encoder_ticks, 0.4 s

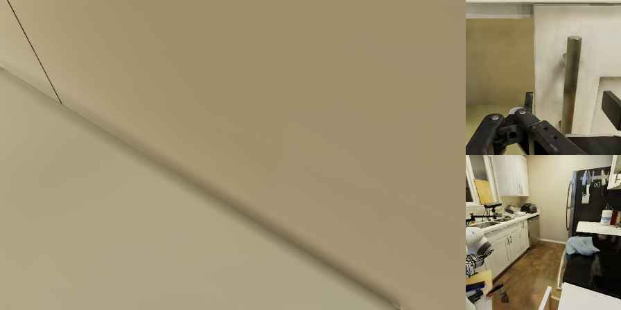R joints 65 96 38 -75 114 135 -9, 712 223 -309, 78 62 -13, 62 -78 0, 74. Camera -106 -1218 1119, 20 72 -66, 96 -26 0
2790,3142,2481,1195,3344,3587,1951,74

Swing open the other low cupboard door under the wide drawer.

2790,3142,2481,1195,3344,3587,1951,20
